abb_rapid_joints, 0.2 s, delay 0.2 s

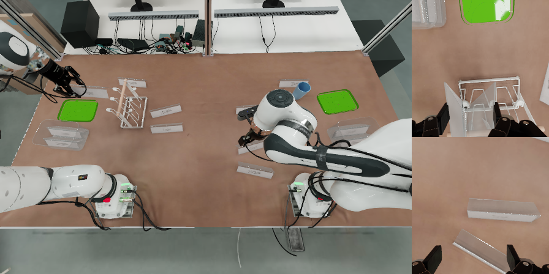R joints 36 -22 23 -152 11 129 30, 196 -195 201, -2 -2 -100, 35 -94 1, 88. L joints 5 -11 14 -130 -8 114 -61, 447 652 275, -3 -19 -98, 99 -10 -1, 61. Camera -53 22 936, 35 1 -94, -1 -100 -1
T_ROB_R: MoveAbsJ [36.1,-22.2,22.7,-151.8,11.3,129.1,29.9], vmax, fine, tool0;
T_ROB_R: g_MoveTo 88.0;
T_ROB_L: MoveAbsJ [5.0,-10.8,13.9,-129.7,-8.0,113.9,-61.4], vmax, fine, tool0;
T_ROB_L: g_MoveTo 60.9;

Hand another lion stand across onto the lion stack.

T_ROB_R: MoveAbsJ [42.1,-27.4,20.4,-158.4,13.1,131.6,15.8], vmax, fine, tool0;
T_ROB_R: g_MoveTo 88.8;
T_ROB_L: MoveAbsJ [8.5,-9.6,18.9,-127.1,-6.9,111.4,-52.8], vmax, fine, tool0;
T_ROB_L: g_MoveTo 20.3;
